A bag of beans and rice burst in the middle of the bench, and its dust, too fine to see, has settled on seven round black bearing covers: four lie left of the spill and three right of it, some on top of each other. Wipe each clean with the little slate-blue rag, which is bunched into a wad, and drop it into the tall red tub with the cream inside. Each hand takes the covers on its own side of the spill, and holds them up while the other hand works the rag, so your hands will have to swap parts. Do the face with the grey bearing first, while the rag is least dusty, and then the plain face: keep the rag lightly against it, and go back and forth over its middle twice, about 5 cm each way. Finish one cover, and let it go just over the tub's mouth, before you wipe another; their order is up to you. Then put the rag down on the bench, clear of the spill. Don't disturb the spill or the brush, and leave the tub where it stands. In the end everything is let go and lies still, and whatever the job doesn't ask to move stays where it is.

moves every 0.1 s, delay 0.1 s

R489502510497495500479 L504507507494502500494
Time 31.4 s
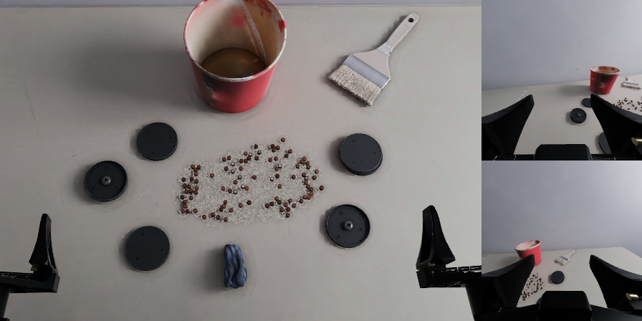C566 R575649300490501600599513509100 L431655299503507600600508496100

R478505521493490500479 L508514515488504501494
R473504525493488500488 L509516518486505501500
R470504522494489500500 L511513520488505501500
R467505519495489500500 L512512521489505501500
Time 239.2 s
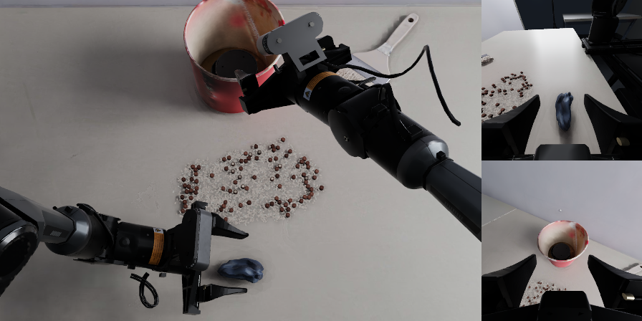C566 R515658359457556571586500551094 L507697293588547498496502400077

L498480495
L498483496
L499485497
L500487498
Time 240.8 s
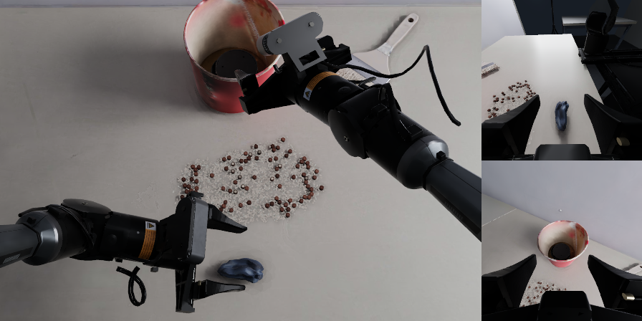C566 R515658359457556571586500551094 L506684292588548497496501400077

hold
hold
hold
hold
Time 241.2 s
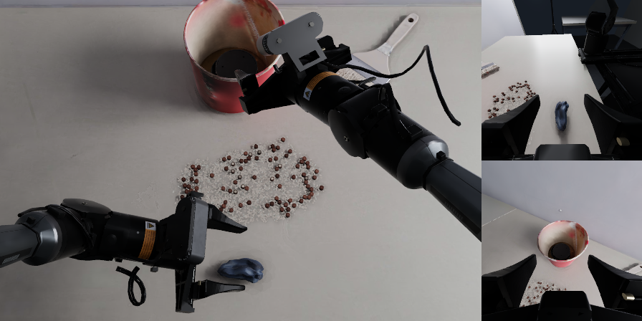C566 R515658359457556571586500551094 L506684292588548496495501400077

hold
hold
hold
hold
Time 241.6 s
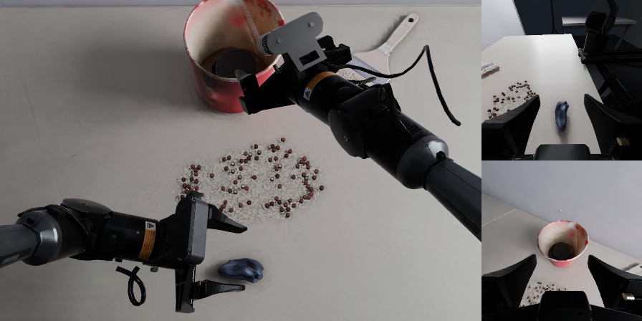C566 R515658359457556571586500551094 L506684292588548496495501400077

hold
hold
hold
hold
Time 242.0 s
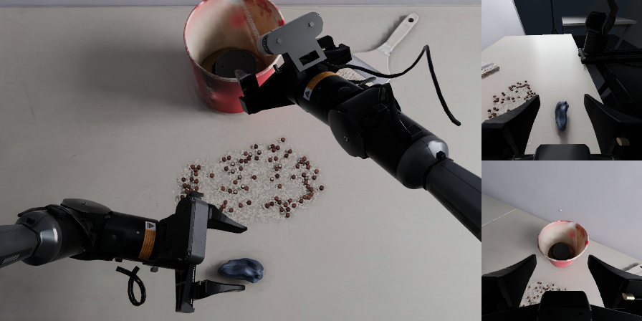C566 R515658359457556571586500551094 L506684292588548496495501400077

done
